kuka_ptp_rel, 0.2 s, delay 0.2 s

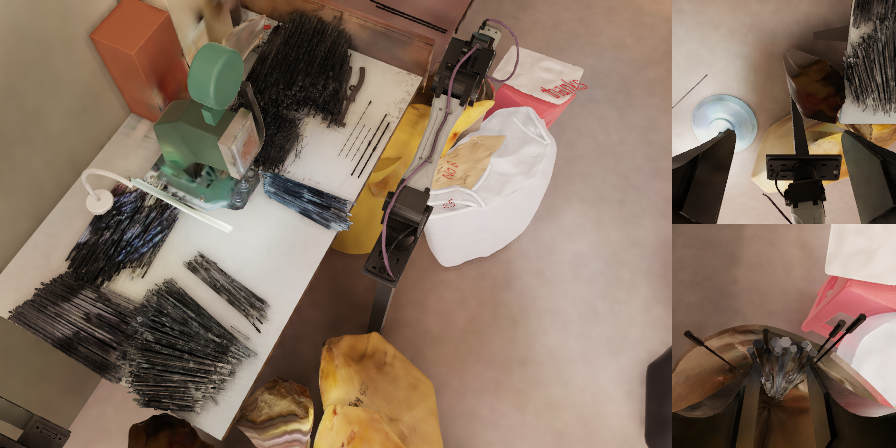R joints -87 157 97 28 -3 4, 43 -933 -106, 10 -84 -53, -99 -6 -9, 38. L joints 12 85 110 -87 6 11, 272 356 321, 47 0 -88, 0 -100 0, 87. Camera -101 194 1121, 19 -39 -90, -89 -45 0

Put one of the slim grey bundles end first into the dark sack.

R: PTP_REL {A1 0.00, A2 -0.12, A3 0.02, A4 -0.06, A5 -0.46, A6 -0.29}
R: GRIP(54.6)
